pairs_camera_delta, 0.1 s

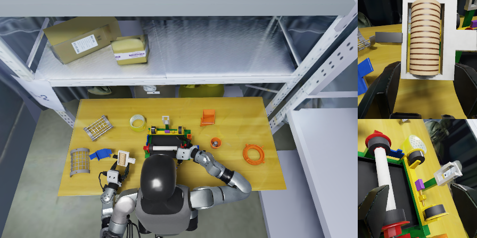R -11 124 976, -76 -31 58, 24 -95 -19, 64. L -280 224 994, 21 -77 60, 97 22 -6, 53. Camera 1116, 2 -46 -89

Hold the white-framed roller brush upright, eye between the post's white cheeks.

R: position x=-3 y=+5 z=+2 rotation rx=-0.5 ry=+0.0 rz=-0.2 grip=+1 | L: position x=+29 y=-16 z=-7 rotation rx=+8.3 ry=-0.5 rz=+8.3 grip=-41
